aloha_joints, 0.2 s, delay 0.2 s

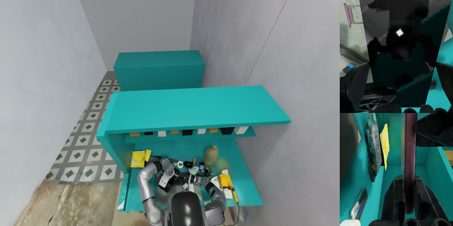R joints -33 -29 46 35 -69 -36 -40, 277 6 103, 39 92 -1, 1 1 100, 9. L joints -102 38 -102 12 31 -61 -41, 246 51 114, -1 0 -100, 60 80 0, 79. Camera -60 63 1131, 67 -4 -74, -6 -100 -1
[-1.776, 0.665, -1.783, 0.206, 0.549, -1.065, -0.708, 0.96, -0.582, -0.509, 0.796, 0.603, -1.201, -0.636, -0.695, 0.11]

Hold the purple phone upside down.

[-1.778, 0.664, -1.785, 0.201, 0.545, -1.060, -0.712, 1.00, -0.587, -0.507, 0.805, 0.605, -1.201, -0.642, -0.688, 0.00]
